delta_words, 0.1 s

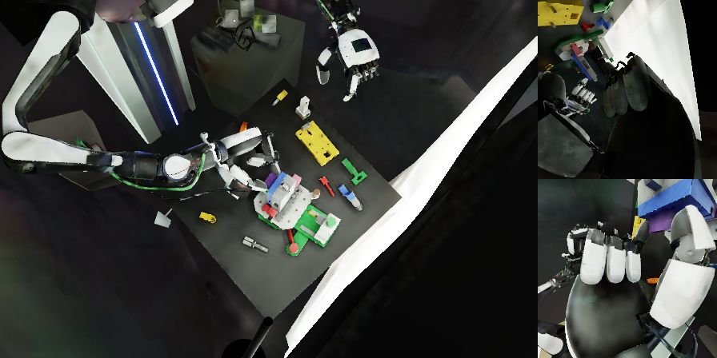R 4 1085 310, 41 86 -31, -62 1 -78, 30, tips 37 102 70, 39 46 75, 22 74 5, 36 74 -9, 47 74 -25. L 174 1098 552, -58 46 -68, 67 -21 -71, 59, tips 43 -115 77, 41 -29 81, 28 -73 16, 41 -70 3, 56 -67 -11. Camera 1244, 0 96 27, 100 0 0

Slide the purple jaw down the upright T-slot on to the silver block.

R left 3 near 10 tipnear 1 cw 2 close 30t500500500i500500500 L right 0 tipaway 0 open 3t500501500i500500500
